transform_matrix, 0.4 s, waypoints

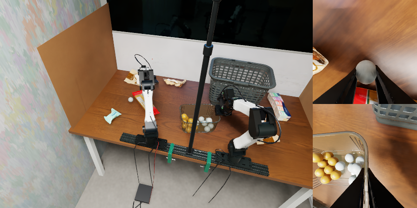R 279 -135 122, 47 26 -85, 29 -95 -14, 7. L 508 404 24, 30 -11 -95, -66 -74 -13, 33. Camera -691 41 1022, 71 18 -68, 25 -97 0
right matrix: 0.838 0.285 0.465 0.279 0.178 -0.949 0.260 -0.135 0.515 -0.135 -0.846 0.122; gripper: 0.007
left matrix: 0.685 -0.663 0.302 0.508 -0.666 -0.738 -0.109 0.404 0.295 -0.126 -0.947 0.024; gripper: 0.033

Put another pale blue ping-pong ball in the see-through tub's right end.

right matrix: 0.840 0.273 0.469 0.280 0.172 -0.953 0.248 -0.137 0.515 -0.128 -0.848 0.119; gripper: 0.000
left matrix: 0.690 -0.663 0.290 0.490 -0.664 -0.739 -0.113 0.375 0.289 -0.115 -0.950 0.068; gripper: 0.026
